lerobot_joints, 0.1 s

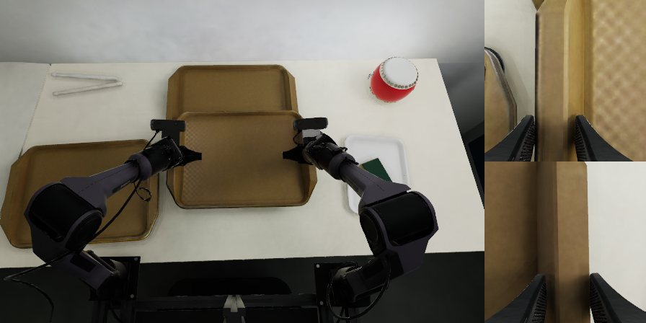R joints 12 102 -52 -24 27 35, 355 -222 88, 38 -10 -92, 6 -99 13, 31. L joints -35 100 -55 32 39 -57, 331 181 88, 37 15 -92, 7 -99 -14, 30. Camera -12 -13 942, 36 -1 -93, 3 -100 2
{"right_j1.pos": 12.3, "right_j2.pos": 101.8, "right_j3.pos": -52.5, "right_j4.pos": -23.5, "right_j5.pos": 27.3, "right_j6.pos": 34.8, "right_grip.pos": 31, "left_j1.pos": -34.8, "left_j2.pos": 100.3, "left_j3.pos": -55.1, "left_j4.pos": 31.9, "left_j5.pos": 39.1, "left_j6.pos": -57.3, "left_grip.pos": 31}

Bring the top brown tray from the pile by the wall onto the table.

{"right_j1.pos": 14.2, "right_j2.pos": 96.5, "right_j3.pos": -42.3, "right_j4.pos": -28.3, "right_j5.pos": 24.5, "right_j6.pos": 41.8, "right_grip.pos": 0, "left_j1.pos": -40.1, "left_j2.pos": 96.4, "left_j3.pos": -47.4, "left_j4.pos": 33.9, "left_j5.pos": 38.6, "left_j6.pos": -64.5, "left_grip.pos": 0}
